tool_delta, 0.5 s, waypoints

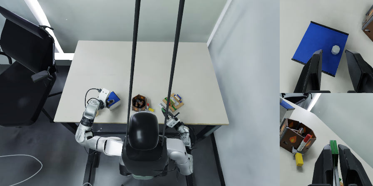R 161 894 410, -64 -10 76, 65 -61 46, 8. L -172 904 489, 37 70 61, 86 -1 -50, 31. Camera 1019, 1 86 51, 100 -2 0

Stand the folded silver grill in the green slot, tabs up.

R484545427495484576492 L500500500500500500499
